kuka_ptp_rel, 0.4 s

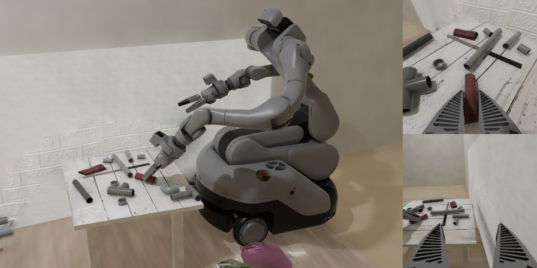R joints -128 4 8 -163 6 -17 6, 337 -263 207, 93 -1 -37, -2 -100 -2, 119. L joints 11 47 54 -97 -49 47 -12, 611 73 27, 44 -48 -76, -74 -67 0, 30. Camera 987 1742 835, -33 -88 -34, -94 35 0

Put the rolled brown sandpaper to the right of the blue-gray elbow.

L: PTP_REL {A1 -0.36, A2 0.72, A3 -1.05, A4 -1.84, A5 -1.09, A6 1.87, A7 0.32}
L: GRIP(43.4)
